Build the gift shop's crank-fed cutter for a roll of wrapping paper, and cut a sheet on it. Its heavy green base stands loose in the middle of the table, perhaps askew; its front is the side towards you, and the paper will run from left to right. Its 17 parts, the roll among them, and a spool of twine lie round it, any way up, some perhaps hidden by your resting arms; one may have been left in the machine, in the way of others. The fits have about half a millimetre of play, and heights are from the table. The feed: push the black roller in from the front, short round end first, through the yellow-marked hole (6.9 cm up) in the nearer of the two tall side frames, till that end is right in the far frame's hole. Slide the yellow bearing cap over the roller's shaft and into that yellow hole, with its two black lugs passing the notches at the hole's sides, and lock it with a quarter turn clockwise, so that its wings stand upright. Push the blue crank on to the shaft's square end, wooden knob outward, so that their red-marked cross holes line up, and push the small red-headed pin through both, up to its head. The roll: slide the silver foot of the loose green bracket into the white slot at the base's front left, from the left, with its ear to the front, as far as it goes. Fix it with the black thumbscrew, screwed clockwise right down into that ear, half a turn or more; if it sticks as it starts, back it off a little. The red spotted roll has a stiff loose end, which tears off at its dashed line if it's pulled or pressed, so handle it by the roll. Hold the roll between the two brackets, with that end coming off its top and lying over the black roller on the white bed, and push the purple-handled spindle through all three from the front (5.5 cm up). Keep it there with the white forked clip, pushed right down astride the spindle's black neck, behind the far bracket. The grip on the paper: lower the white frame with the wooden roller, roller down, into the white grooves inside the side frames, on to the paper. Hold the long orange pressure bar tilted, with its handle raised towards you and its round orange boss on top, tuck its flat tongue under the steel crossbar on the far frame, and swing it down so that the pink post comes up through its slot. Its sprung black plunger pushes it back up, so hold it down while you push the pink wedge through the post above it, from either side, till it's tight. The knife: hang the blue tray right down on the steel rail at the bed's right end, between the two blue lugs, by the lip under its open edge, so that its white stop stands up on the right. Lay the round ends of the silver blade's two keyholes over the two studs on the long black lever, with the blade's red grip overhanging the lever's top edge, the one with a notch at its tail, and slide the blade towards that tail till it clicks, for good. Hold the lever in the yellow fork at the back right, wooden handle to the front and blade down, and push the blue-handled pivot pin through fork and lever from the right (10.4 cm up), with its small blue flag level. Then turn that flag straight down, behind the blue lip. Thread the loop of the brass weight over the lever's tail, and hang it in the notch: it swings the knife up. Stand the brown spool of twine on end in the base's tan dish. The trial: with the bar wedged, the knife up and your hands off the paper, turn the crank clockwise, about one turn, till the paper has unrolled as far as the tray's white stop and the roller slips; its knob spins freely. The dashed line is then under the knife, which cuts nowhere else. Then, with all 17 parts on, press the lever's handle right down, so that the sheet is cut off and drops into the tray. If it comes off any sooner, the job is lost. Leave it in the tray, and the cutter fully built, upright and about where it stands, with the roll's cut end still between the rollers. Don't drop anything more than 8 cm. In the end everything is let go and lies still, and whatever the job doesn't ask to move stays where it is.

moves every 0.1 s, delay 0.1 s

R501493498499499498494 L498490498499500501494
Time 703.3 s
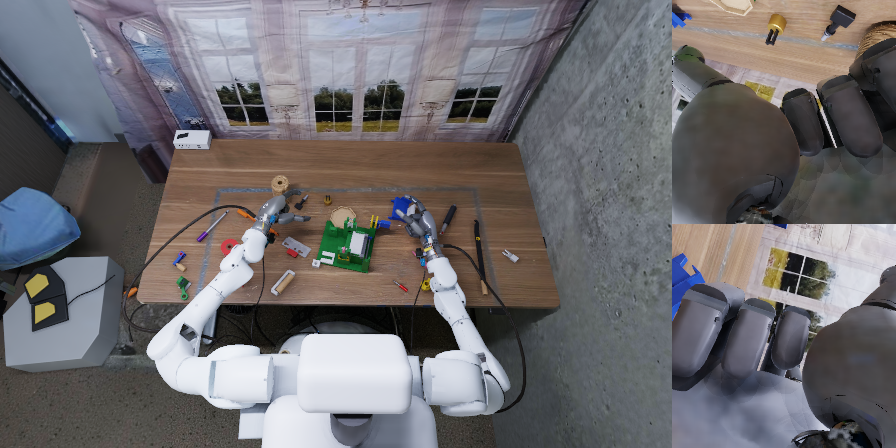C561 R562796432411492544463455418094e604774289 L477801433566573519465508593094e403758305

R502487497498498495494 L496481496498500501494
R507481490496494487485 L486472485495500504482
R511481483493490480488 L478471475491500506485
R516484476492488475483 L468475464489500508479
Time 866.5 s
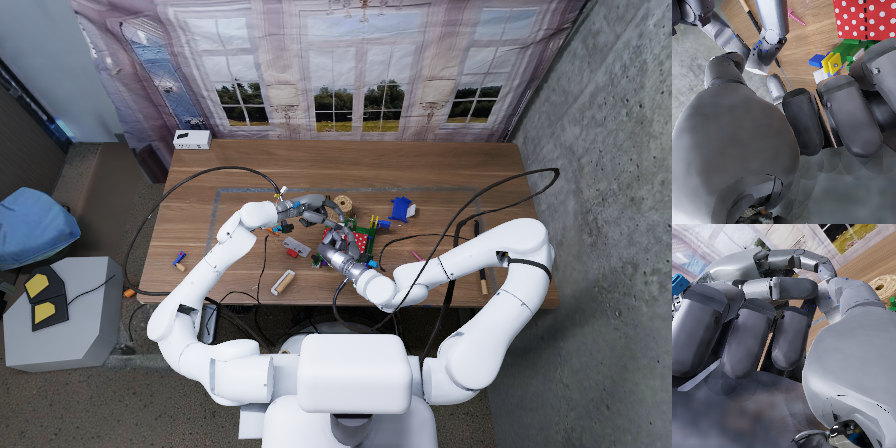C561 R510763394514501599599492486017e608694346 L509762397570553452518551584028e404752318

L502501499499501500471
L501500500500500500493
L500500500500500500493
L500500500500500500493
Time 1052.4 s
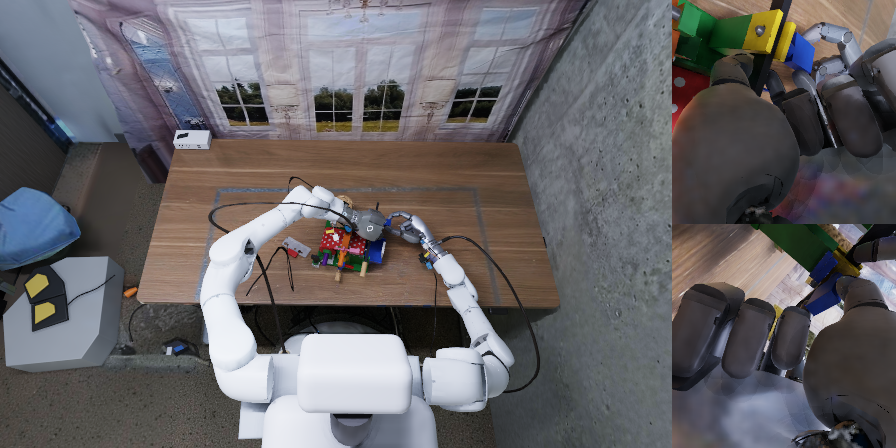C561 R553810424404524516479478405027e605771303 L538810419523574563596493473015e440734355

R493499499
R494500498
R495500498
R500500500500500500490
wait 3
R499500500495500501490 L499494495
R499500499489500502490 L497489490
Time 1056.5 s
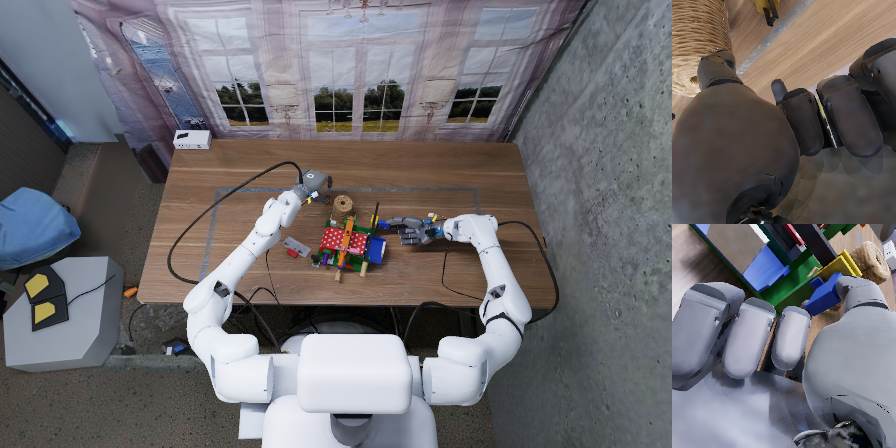C561 R552810423400498498502400500027e613749326 L498804452517597514500486599044e424757333

L490523517492484493500
L493516511495490496500
L496514508496493497500
L497514508496492496500
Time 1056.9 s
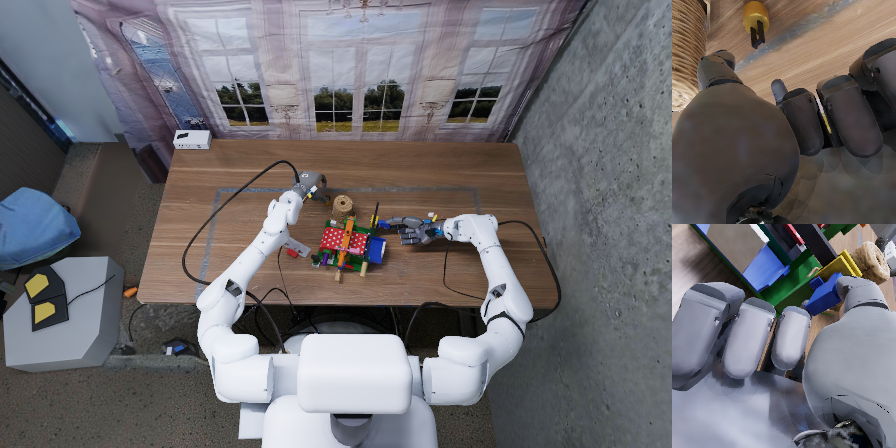C561 R552810423400499498501400500027e613748327 L495811457521597509485494599044e430760335

L498514508497492496500
L498512507497494497500
L499511504498497499500e505498504
L499508503
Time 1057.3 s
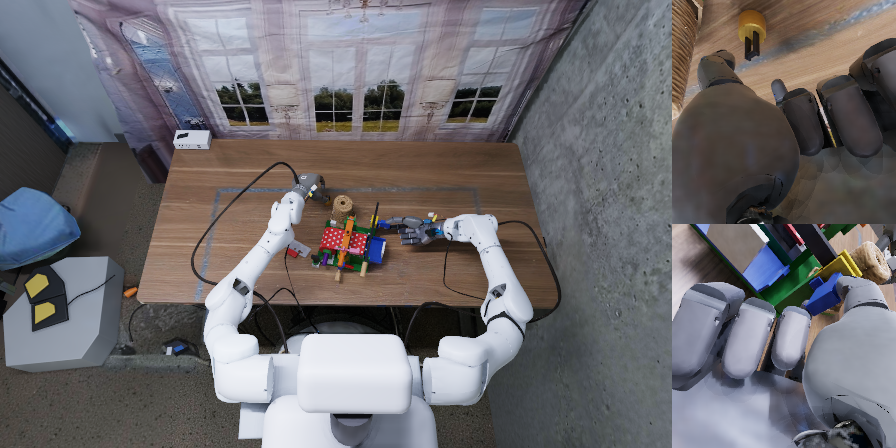C561 R552810423400499498501400500027e613748327 L495816459525597507476499597044e434761336

L500506503
L500508502
L503507501500500499500
L503506501
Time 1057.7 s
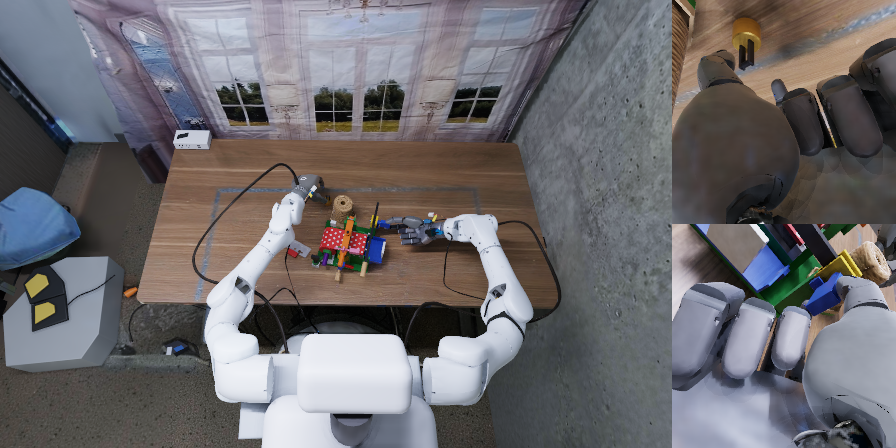C561 R552810423400499498501400500027e613748327 L494819460525597507475499597044e436760337

L502504501
L501502500
hold
L502499500
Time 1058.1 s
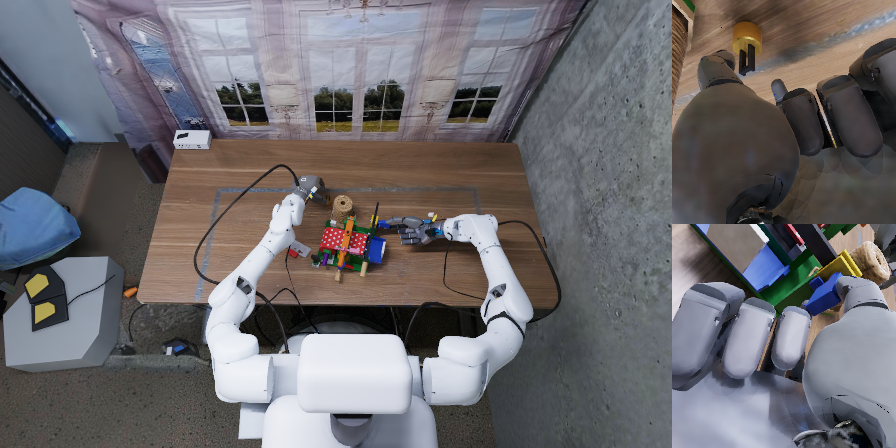C561 R552810423400499498501400500027e613748327 L495821460525597507475499597044e436760337

L502499500
L502499500
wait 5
R500500499499500500517
R500500499499500500517
R500500500500500500515
hold
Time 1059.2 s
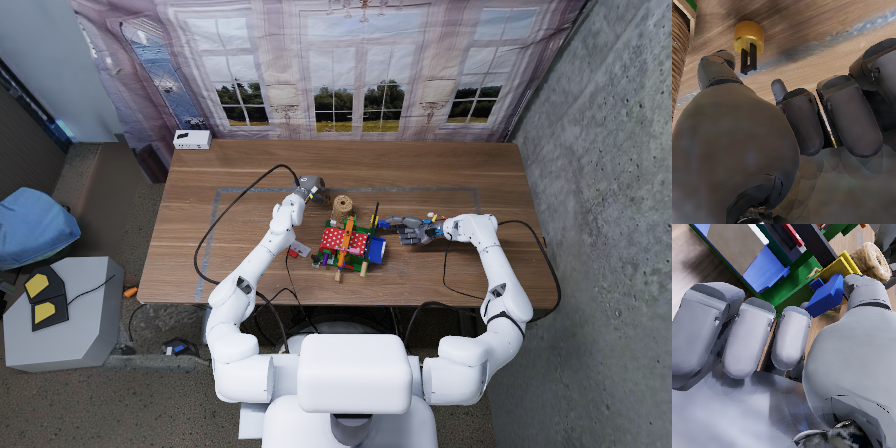C561 R552810423400499498501400500038e613748327 L495821460525597507475499597044e436760337

hold
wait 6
L501504501
L503509501
L504516501
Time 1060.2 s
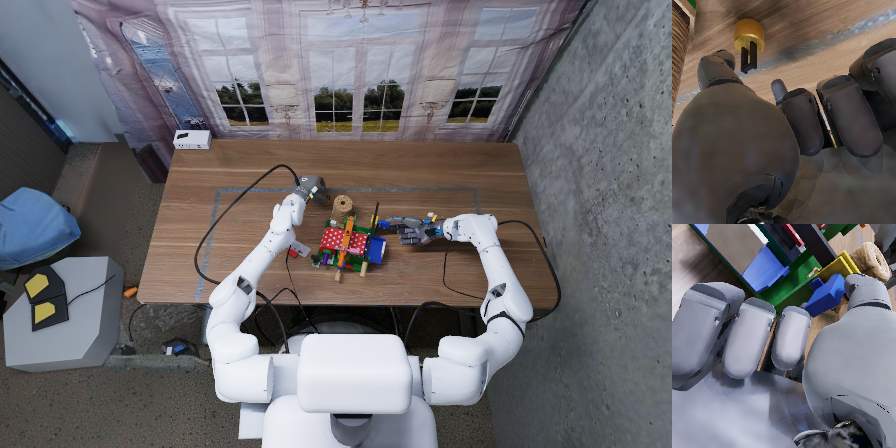C561 R552810423400499498501400500038e613748327 L495821461526596508476499597044e437760337

L503519500
L502517500499499500500
L501514501
L501512501
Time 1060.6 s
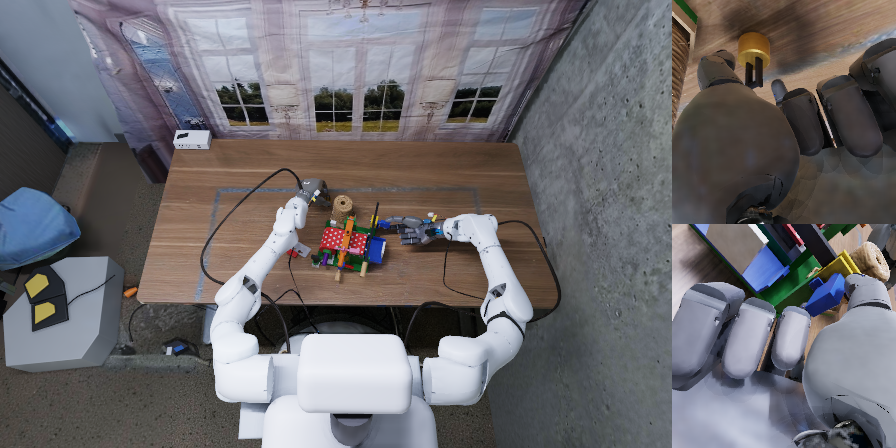C561 R552810423400499498501400500038e613748327 L497827461526596507475499597044e441761338

L500510500
L500510500
L500507500
L501507500
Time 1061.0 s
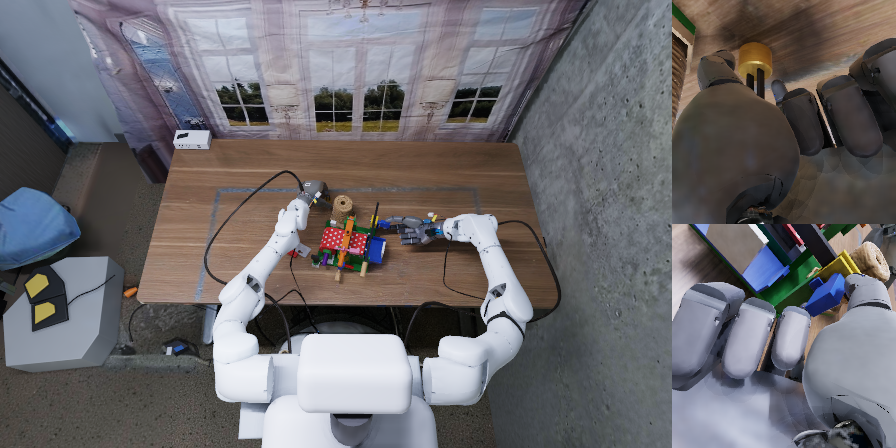C561 R552810423400499498501400500038e613748327 L498830461526596507475500597044e443761339

L500507500
L501507499
L499505499500500501460
L499503500500500501460
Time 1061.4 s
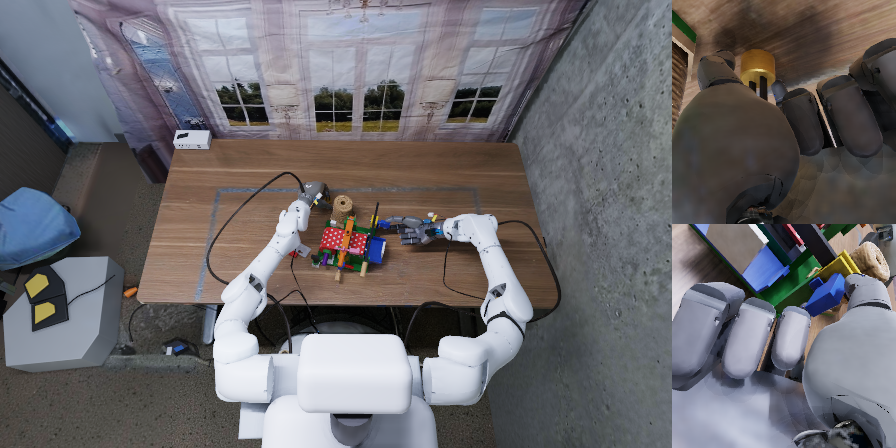C561 R552810423400499498501400500038e613748327 L498832461526596507475499597035e444761339

L499502500500500500476
L499502499500500500476
L498502499500500501476
L498501499
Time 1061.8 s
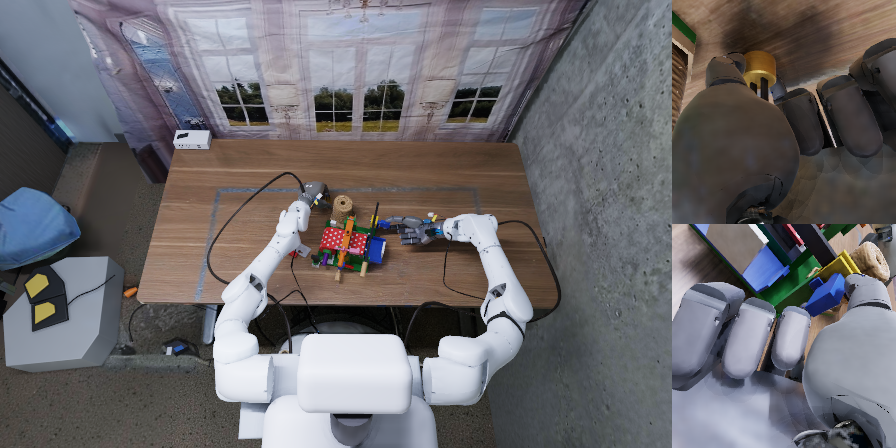C561 R552810423400499498501400500038e613748327 L499832462526596508475499597027e445761340

L498501499
L499501499
L498502500
L498502500
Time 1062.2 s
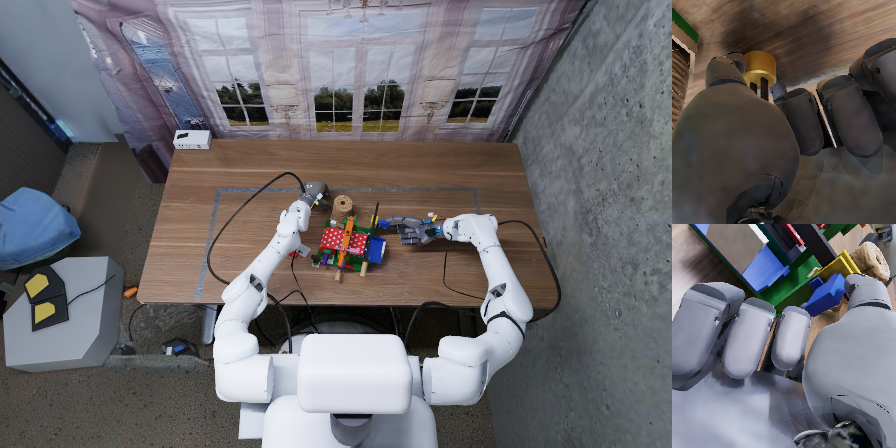C561 R552810423400499498501400500038e613748327 L499832461526596508475499597027e444761339

L497502500
L497502500
L498502499
L498502499
L497501500
L497501500
L498502499
L498502499
L498501500
L498501500
L498502499
L498502499
L497502499
L498501500
L498501500
L497502499
L498502499
L498501500
L498501500
L497502499
R507500500 L497495500
R514500500 L498488500
R528500501501500499500 L496471496
R536498501502499498500 L494458491
R530492498513494491500 L487456472501501499490
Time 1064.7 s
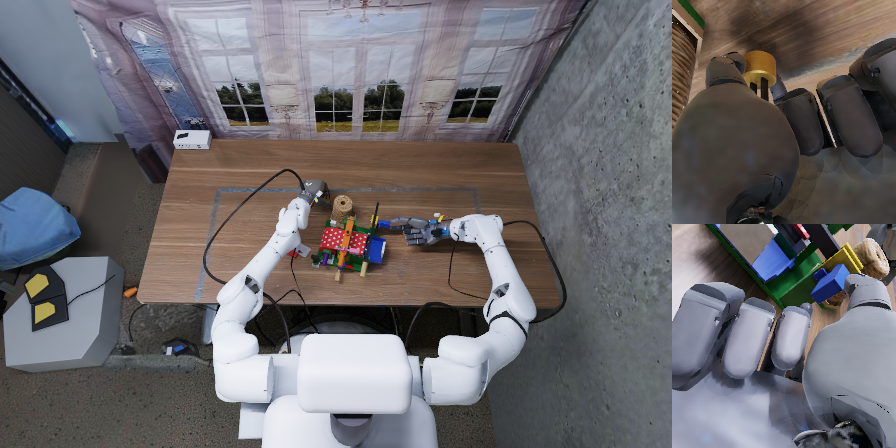C561 R559810422400499497501400500038e615746326 L498826460525597506475500597027e439761337

R517487495522490486500 L483460454
R502483489526486486500 L477475440500502500490
R496487485525485486500 L479482436
R492487484525484486500 L477490435500503499490
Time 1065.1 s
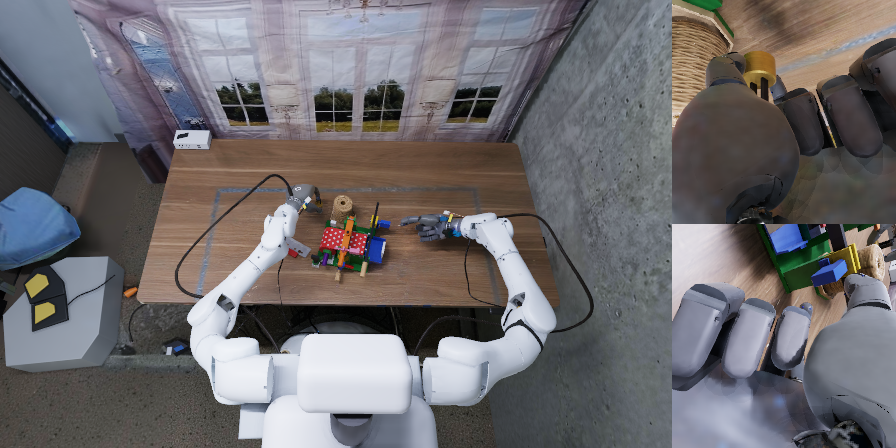C561 R565804421403520486485406469038e623742318 L489813442525597506476500597027e421763323

R489486484526483487500 L475496434
R487486484525482488500 L474503435500502500490
R485488484524482488500 L475506435
R484488485524481489500 L475513435500502500490
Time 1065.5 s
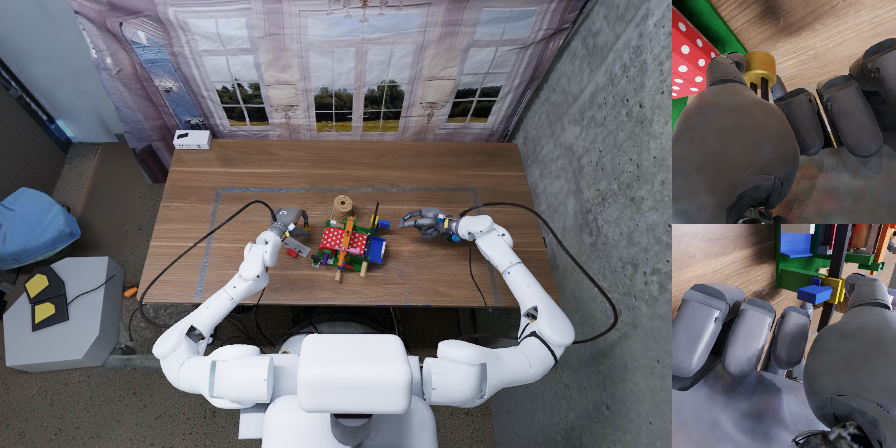C561 R561798415416548475481431430038e630737308 L478812414526596506479500598027e403759301

R483487484524481489500 L475518436e468467450
R483488484524480489505 L477527444499502501490e476470461
R481489484523479490505 L481533452
R481489485522479490500e500504496 L489533469
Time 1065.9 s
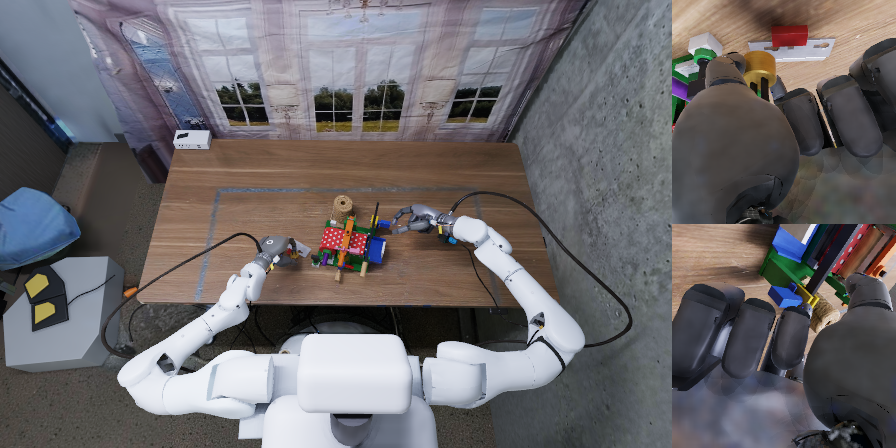C561 R555793410431567474493458410041e632735305 L470820395527596506481499598027e394751286

R481490485522479489500e499505497 L492531483
R479488486522478490500 L496517494
R478488486521478490500 L498507497
R478487487521478489500
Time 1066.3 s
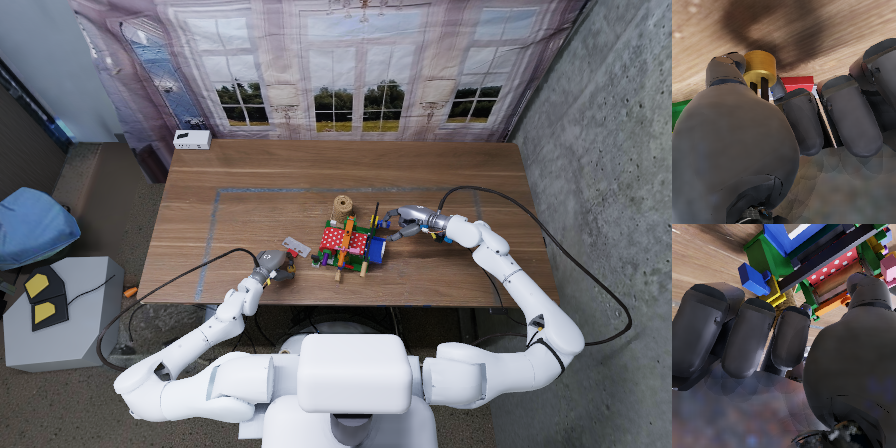C561 R548790405451585480517486402042e631736304 L467829389526596504482501598027e393750281

R477487487521477489500
R476488488521476489500e493507511
R477488488520477488500e492508513
R477488488520477487500
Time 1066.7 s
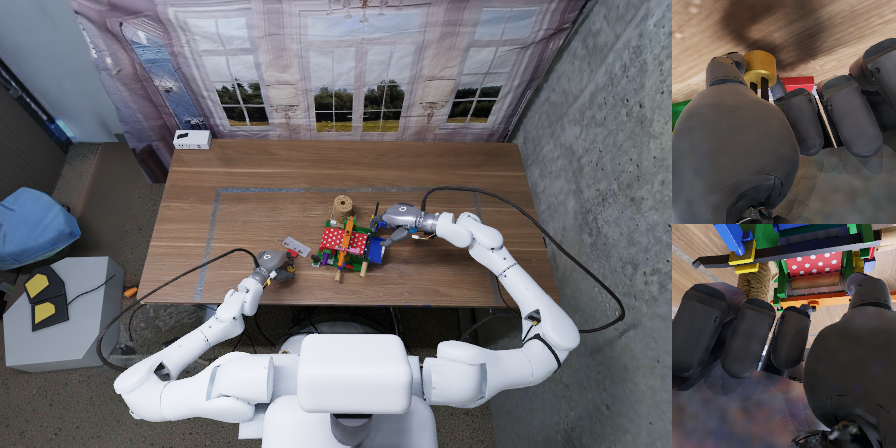C561 R541787399472596493547508412042e630737308 L467829388526596504482501598027e394750281

R477487488520477487500
R476488488519477486500
R476490487519477485500
R475490488519476485500
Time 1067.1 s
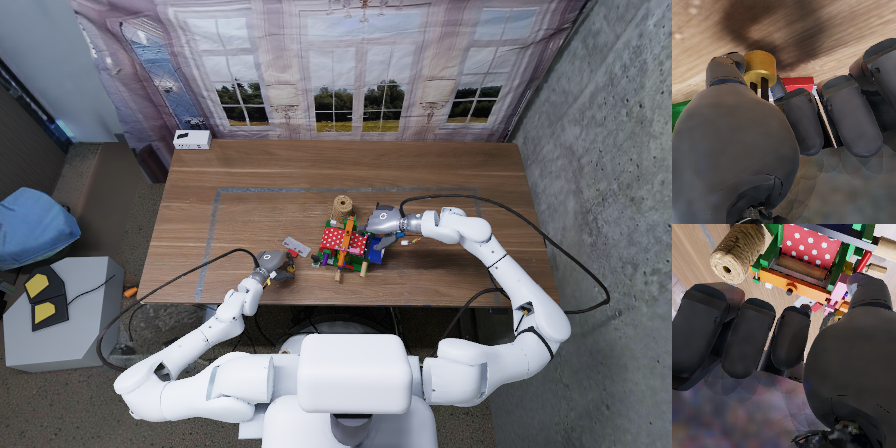C561 R533784395492599514574515435042e627738314 L467829388526596504482500598027e394750281

R476491488518477484500
R477493489517479484500
R478494489517480484500
R482496491513484488500
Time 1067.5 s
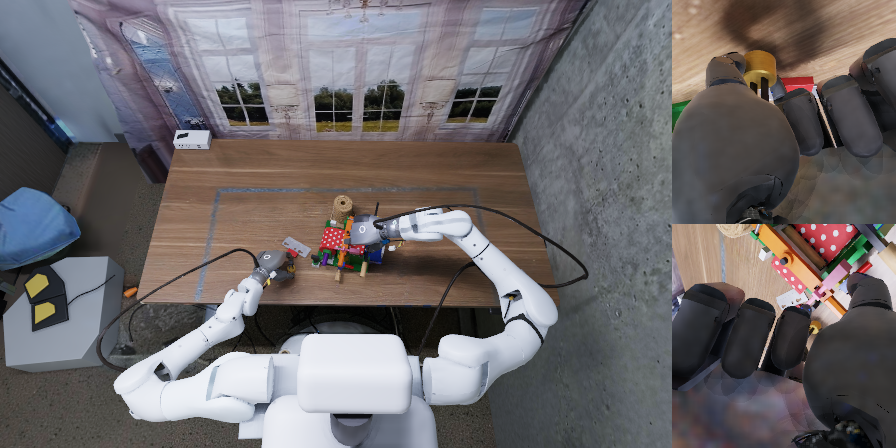C561 R525782390507593537593507463042e622738323 L467829388526596504482500598027e393750281

R485497492510488491500
R492498496505494495500
R495498496501497498500
R498499499
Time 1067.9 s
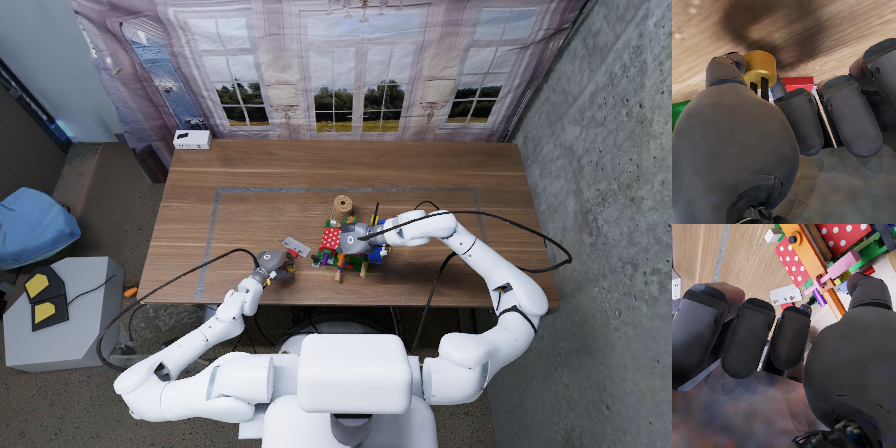C561 R521782388511587548597500476042e618738329 L467829388526596504482500598027e393750281

hold
hold
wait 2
L500503500
L501505500
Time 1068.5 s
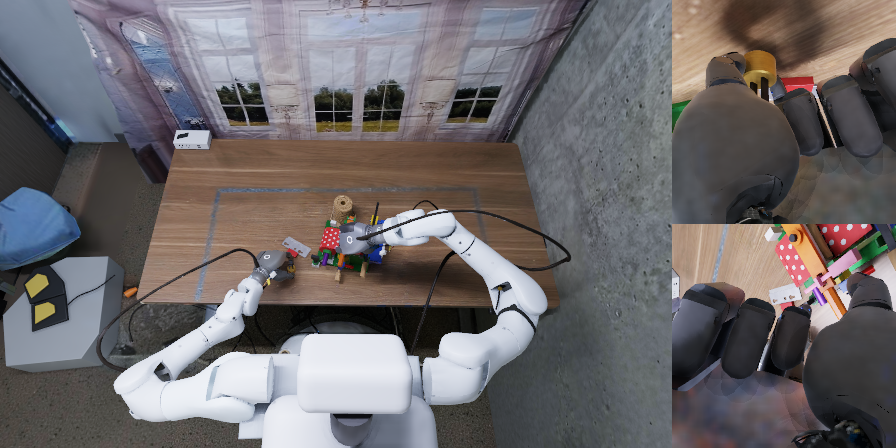C561 R520781388512587548597500477042e618738329 L467829389526597505482500598027e394750281

L502507500499501500490
L502506500
L501505501
L501505500
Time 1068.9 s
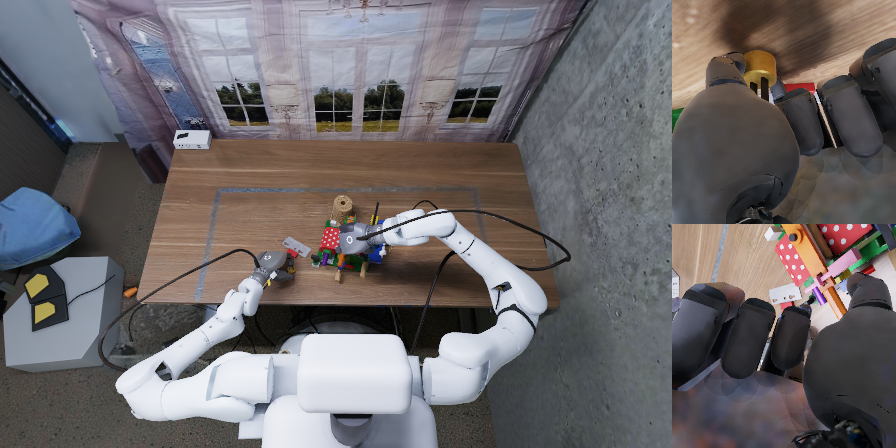C561 R520781388512587548597500477042e618738329 L467831388526597504483501599027e394751282

L502504500
L501504500
L501504500
L500500500
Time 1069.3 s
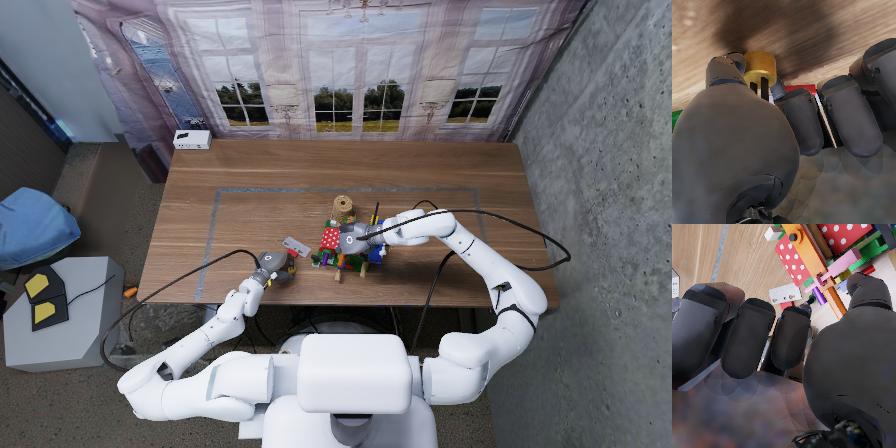C561 R520781388512587548597500477042e618738329 L467832389526597504483500599027e395752282

L500500500500500500490
hold
hold
hold
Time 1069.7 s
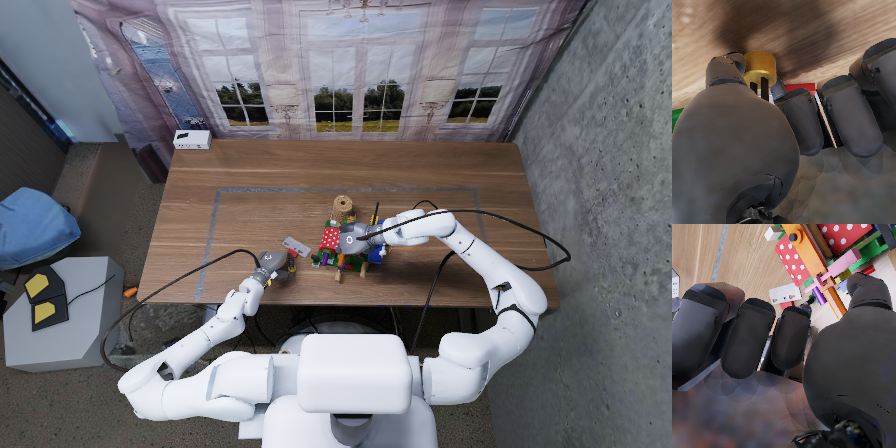C561 R520781388512587548597500477042e618738329 L468832389526596505483500599027e395752282

L500501499500500500518
L500501499500500500518
L500501499500500500516
hold
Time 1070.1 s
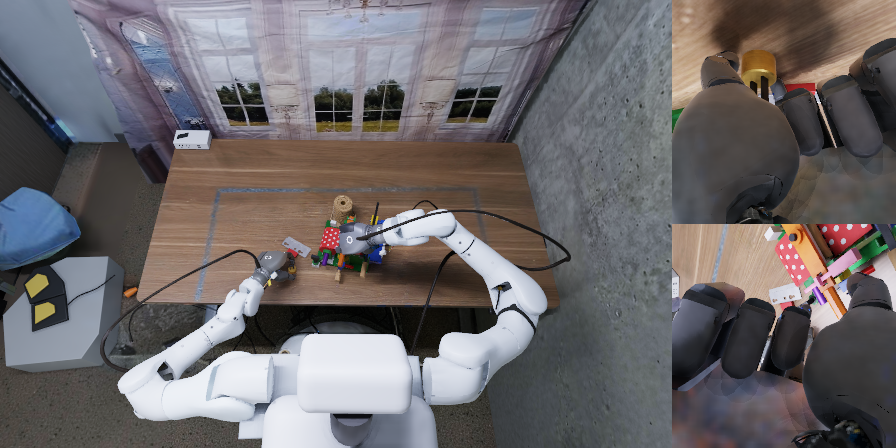C561 R520781388512587548597500477042e618738329 L468832389526596505483499599038e395752282

hold
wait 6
L498494500
L497487500
R489503500498506502500 L495475500
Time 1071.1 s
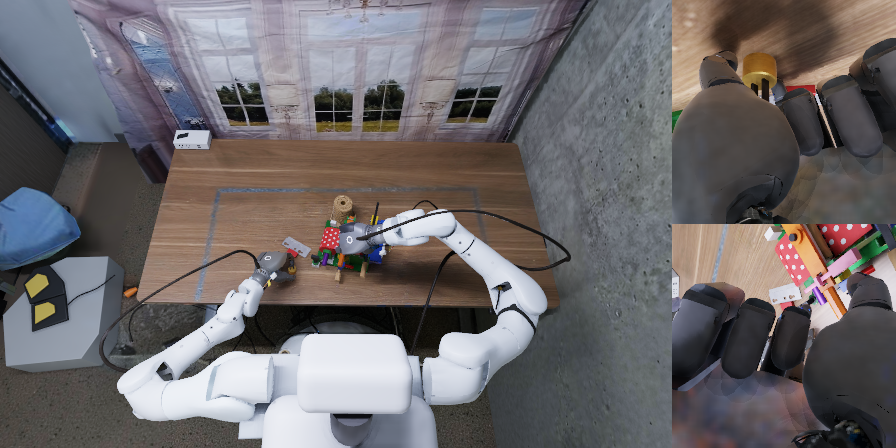C561 R520781388512587548597500477042e617739330 L467831389526596504483500599040e394750281

R477506500495513503500 L493468500
R454514495491519505500 L485456501497497499500
R439519493488523507500 L478446503494494498500
R430528488490518506500 L468439509491491497493e492474488
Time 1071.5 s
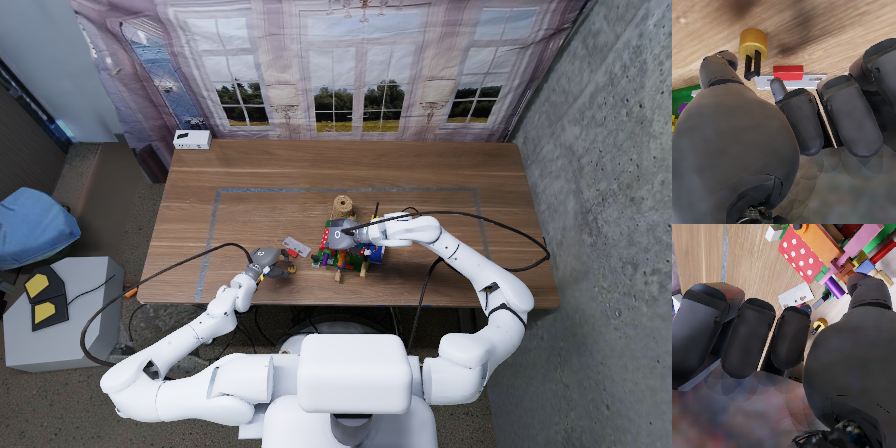C561 R509784390517591538590502456042e610745332 L462819387528596500480506598040e389741281

R428534487493513504500 L461439512488488495493e498492484
R430541487493510503500 L456443515487484494493
R432544488493510503500e446523503 L456447517488484495500
R443550492494509503500e454518498 L468460514490488496500
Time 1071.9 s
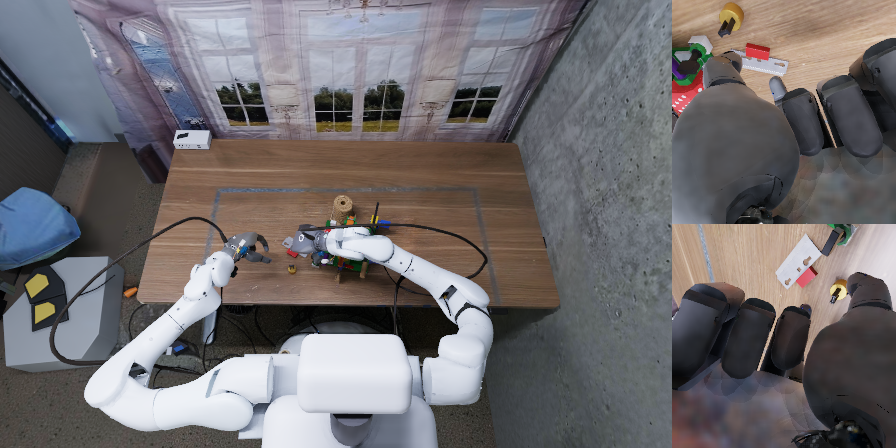C561 R482797388518595526579502438042e589758335 L448799390535592486465527589032e387734279

R452554494495508502500 L474471513493490497500
R474548499497505501500 L487485507496495498500e501505507
R488540499498502500500 L495493504e503511502
R498522502 L501498501
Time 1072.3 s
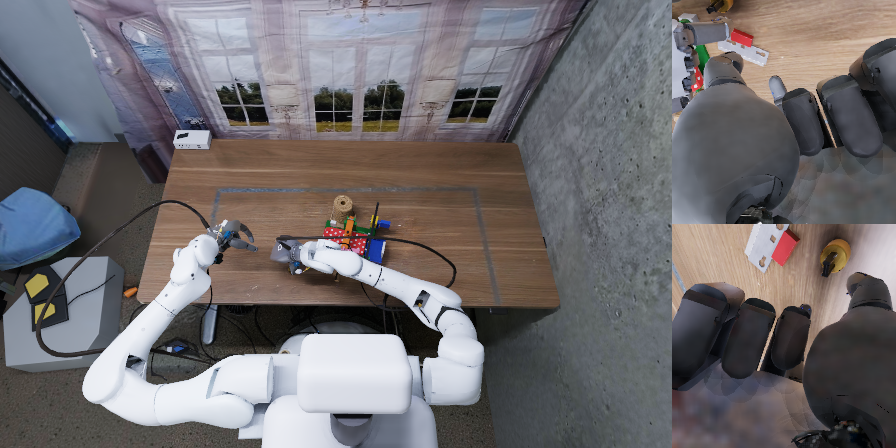C561 R466815387517597520573501432042e576764334 L440790393540590481457537582031e387733282

R500509500
hold
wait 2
R500504501
R502509502
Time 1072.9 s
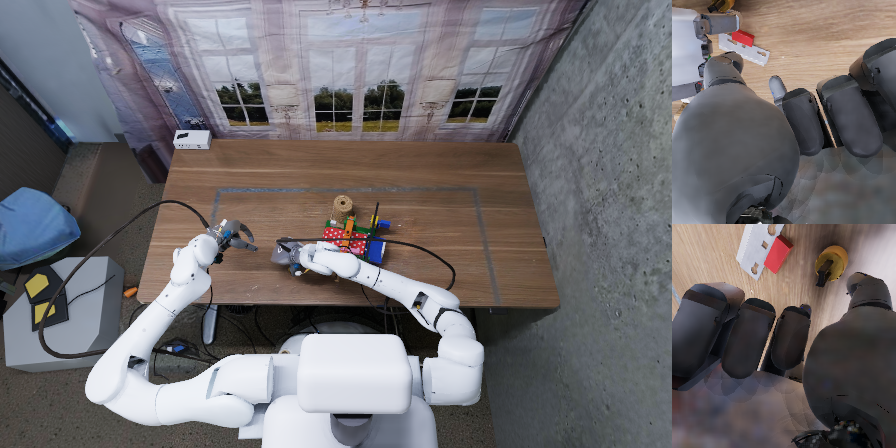C561 R466819388518597519573500431042e575765333 L440790393541589481457537582031e387734282

R504516503
R506519503
R505516502
R504513502
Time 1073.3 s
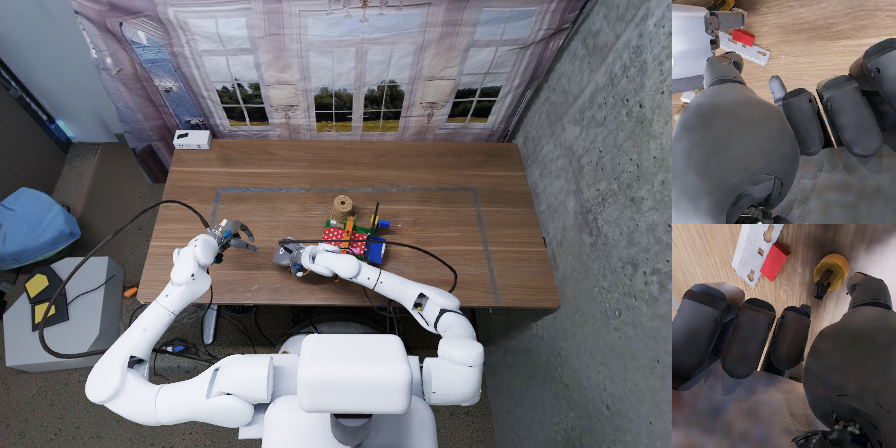C561 R467824389517597519572501431042e575766332 L440790393541589481457537582031e387734282

R503511502
R503511501
R503510501
R502507501
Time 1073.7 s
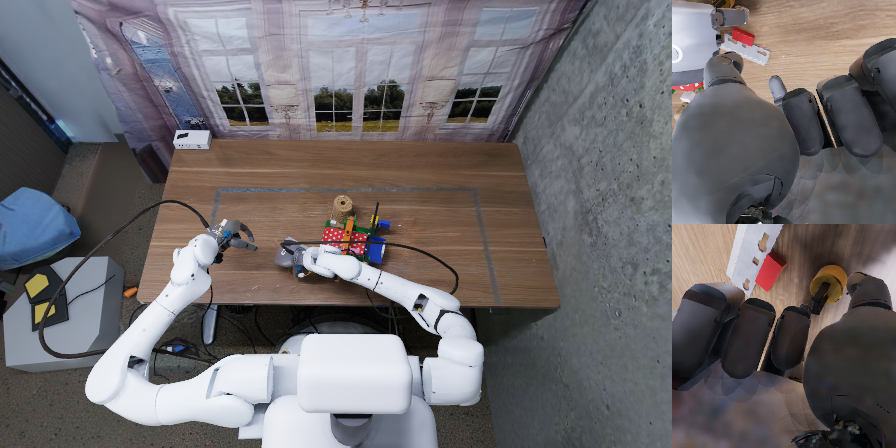C561 R467828390517597519572501431042e575766332 L440790393541589481457537582031e387734282

R502507501
R502507501
R502507500
R502504500501500500460
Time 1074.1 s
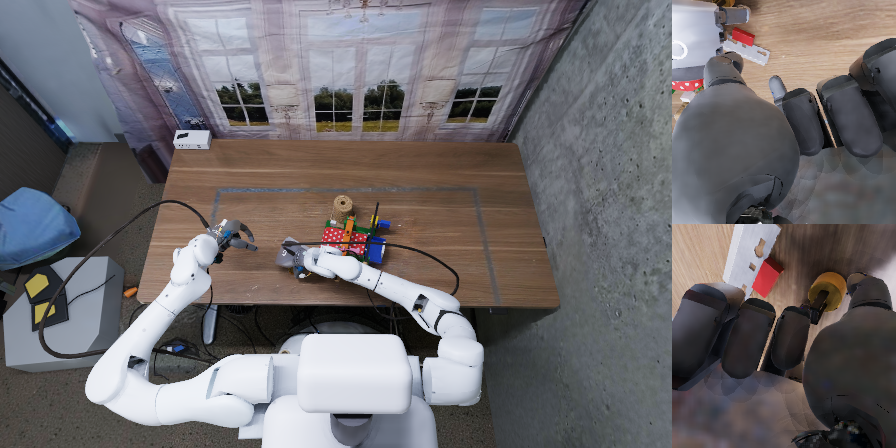C561 R468830390517597519572501431042e575766331 L440790393541589481457537582031e387734282

R501502500501500500460
R501501500500500500475
R501501500500500500475
R501501500500500500475
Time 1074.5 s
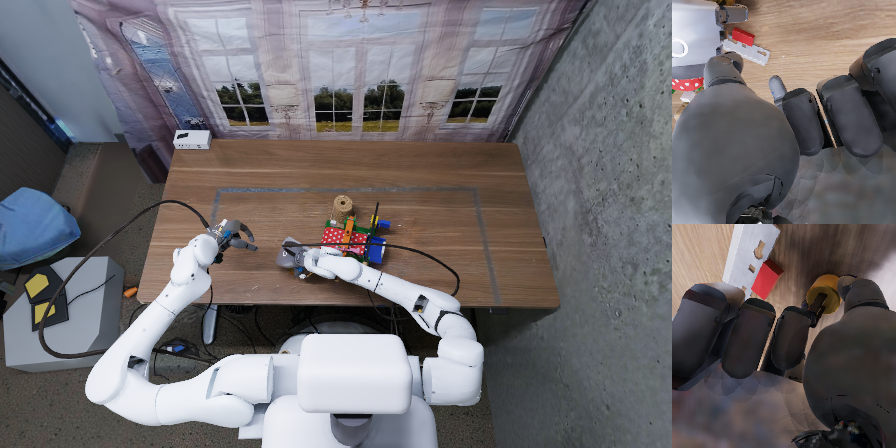C561 R468831390517596520572501431028e576766331 L440790393541589481457537582031e387734282

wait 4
R501494499
R500487499
R502466504
R505448510500501501490
R516436526502503501490
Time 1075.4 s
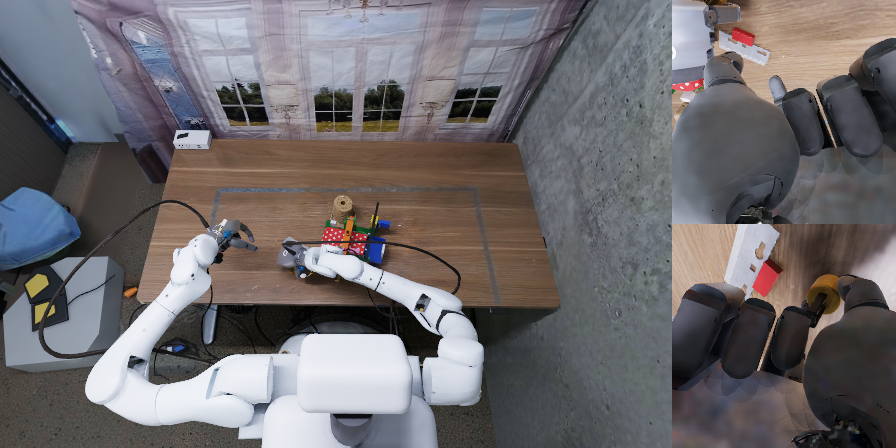C561 R470825389519597518572499431028e577765332 L440790393541589481457537582031e387734282

R526436535502504501490
R537443544502504501490
R542448548502504501490
R547457552502505501490
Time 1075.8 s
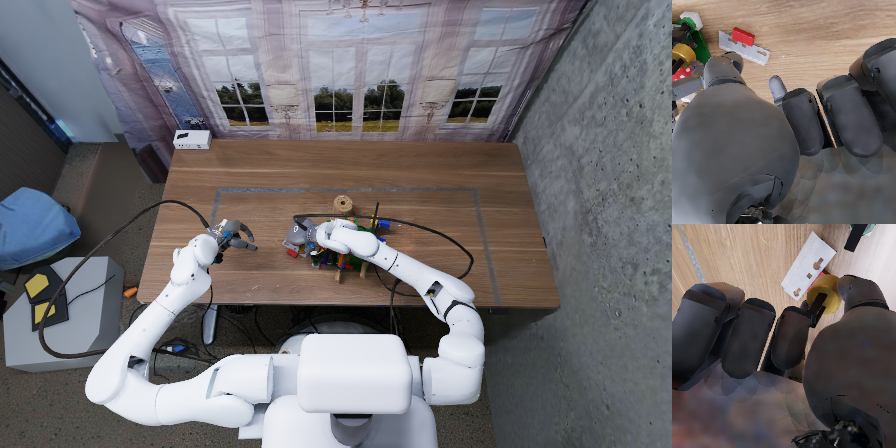C561 R481804400519597517569499428028e584757338 L440790393541589481457537582031e387734282

R549463553502505501490
R552473554502505501490e524470512
R553478555502505501490e522469511
R556487555501505500490
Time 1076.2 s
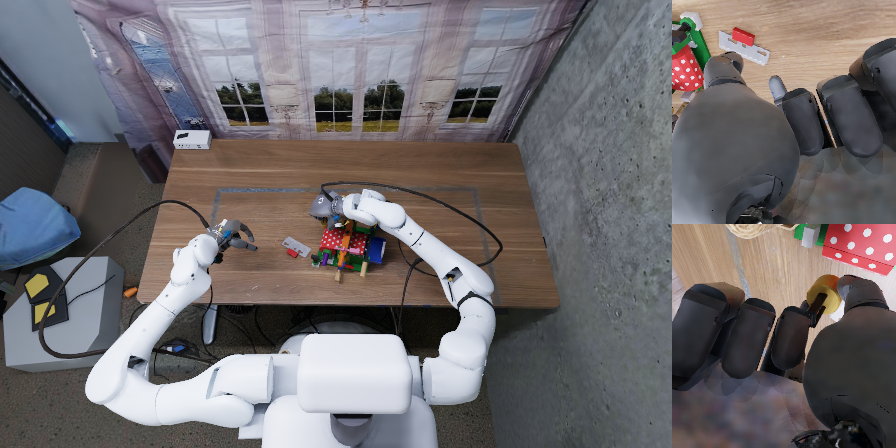C561 R500793419519597517565501424028e593748342 L440790393541589481457537582031e387734282

R556494554501505500490
R556503553501505500490
R556509551501506500490
R555519547500506500490
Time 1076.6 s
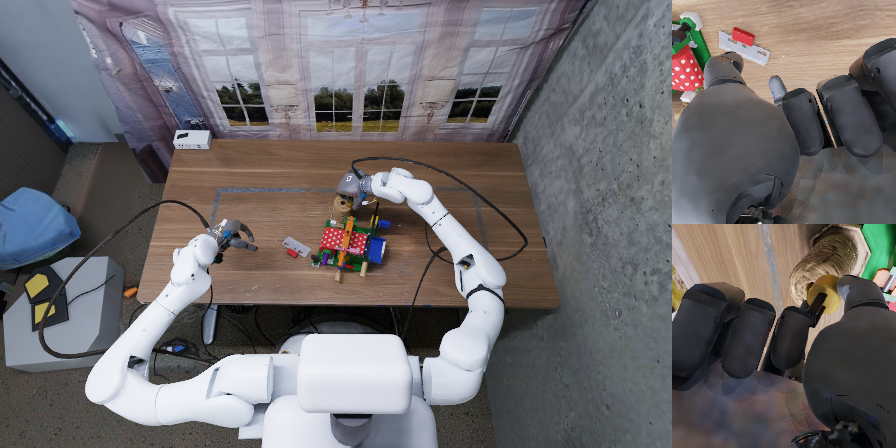C561 R522794439519597516561501421028e597739345 L440790393541589481457537582031e387734282

R554527542500505500490
R547536531500505500490
R541540523500505500490
R523533504
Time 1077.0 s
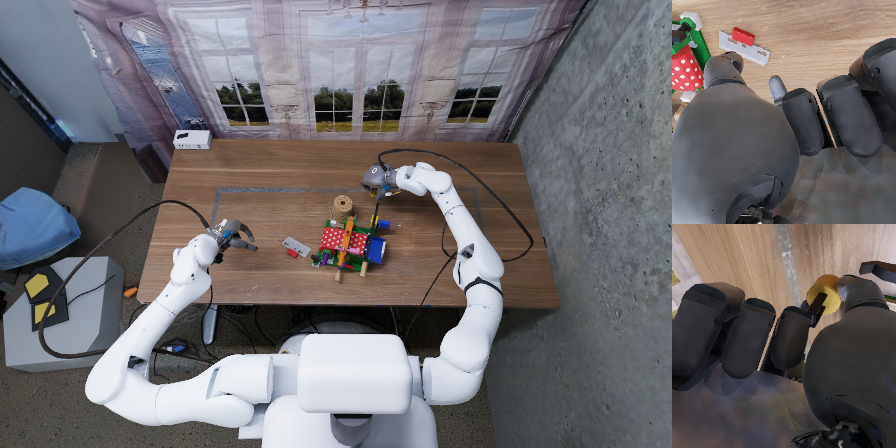C561 R543806453520597516555502416028e595735348 L440790393541589481457537582031e387734282

R509523489
R498510490
R497504496
R498497502
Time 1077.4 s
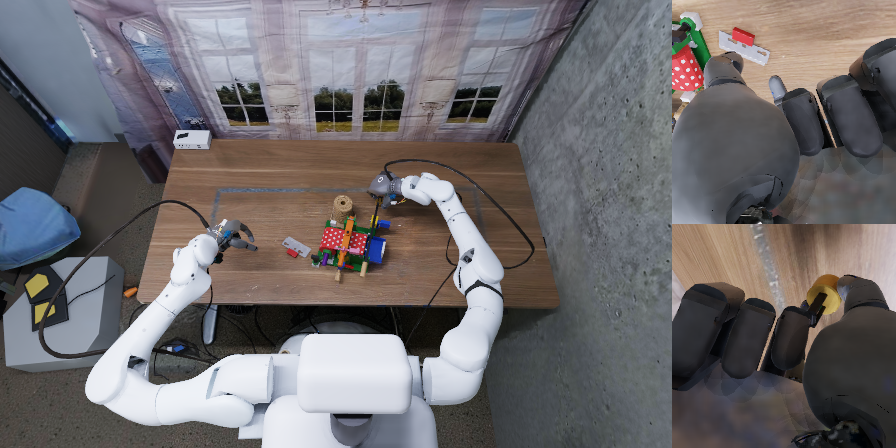C561 R548815451521597514554501416028e596738347 L440790393541589481457537582031e387734282

R498496503
R498496503
R498496503
R498496503
R498496503
R498496502
R499497501
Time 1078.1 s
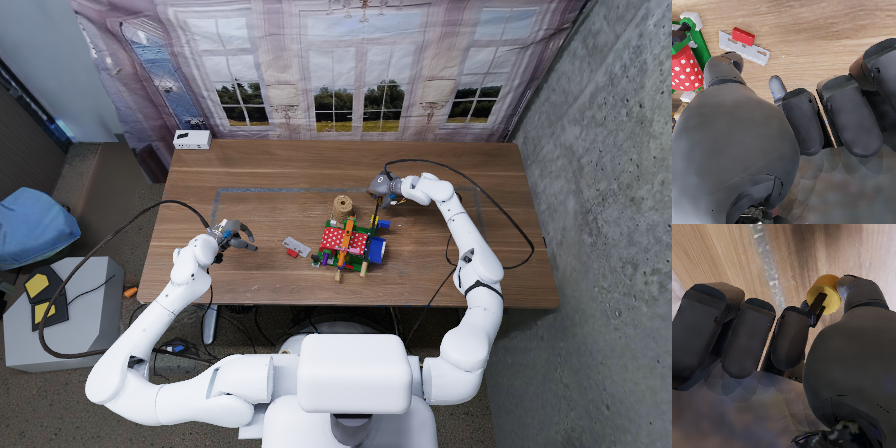C561 R547815451521597515554501416028e596738347 L440790393541589481457537582031e387734282

hold
hold
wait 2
R499500498500502499490
R498499496500503498490
